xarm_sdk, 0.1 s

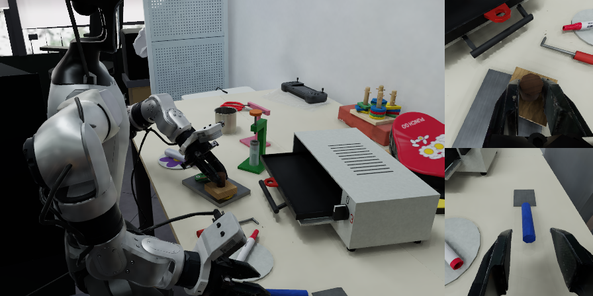R 190 -352 70, 90 -7 -43, -7 -100 1, 39. L 251 -8 59, 46 -67 -58, -81 -58 3, 21. Camera -17 -776 510, 30 85 -42, 94 -33 0
right.set_servo_cartesian([189.5, -351.7, 69.5, 178.9, -64.4, -3.1])
right.set_gripper_position(400)
left.set_servo_cartesian([251.4, -7.9, 58.9, 177.5, -54.8, -52.3])
left.set_gripper_position(219)

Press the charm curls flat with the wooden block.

right.set_gripper_position(413)
left.set_servo_cartesian([244.7, -0.6, 39.6, 177.4, -50.3, -52.3])
left.set_gripper_position(0)
